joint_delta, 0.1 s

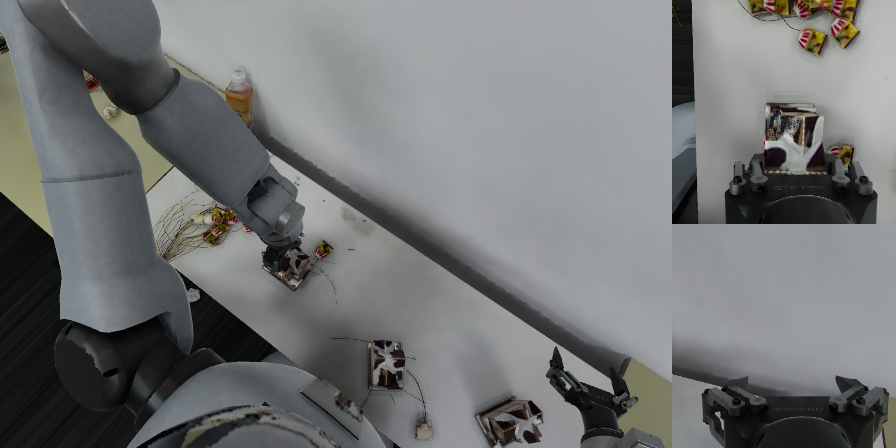R joints -107 40 53 125 49 -35 -5, 426 -336 172, 78 22 -58, 27 -96 0, 102. L joints 113 56 -30 -133 111 -23 -6, 254 257 100, -1 0 -100, 100 3 -1, 60. Camera 103 9 1001, 29 22 -93, 60 -80 0

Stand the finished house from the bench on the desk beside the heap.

L521503497510515506507493
